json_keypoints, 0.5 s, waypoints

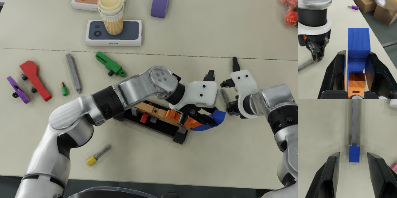R 361 -216 32, 29 15 -95, 40 -92 -2, 31. L 277 -142 144, -20 -86 -48, -97 22 0, 20. Camera 62 -18 683, 41 6 -91, 14 -99 0
{"right": {"points": [325.8, -233.3, 145.0, 350.4, -192.2, 32.0, 371.1, -239.2, 31.1]}, "left": {"points": [300.6, -39.3, 201.2, 257.6, -137.5, 143.6, 296.5, -146.4, 143.7]}}

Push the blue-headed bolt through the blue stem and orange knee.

{"right": {"points": [328.1, -233.8, 128.8, 352.3, -192.6, 15.7, 373.3, -240.5, 14.8]}, "left": {"points": [300.6, -39.3, 201.2, 263.3, -138.8, 143.7, 290.8, -145.2, 143.8]}}
